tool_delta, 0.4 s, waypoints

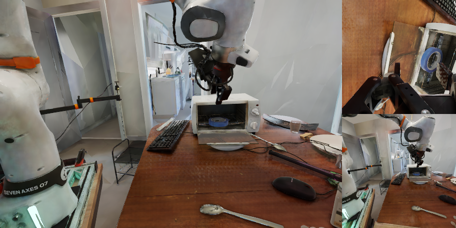R 163 125 631, -3 85 53, -11 -53 84, 56. Camera 407, -2 28 96, 100 7 0

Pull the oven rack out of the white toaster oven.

R401527613477493509491
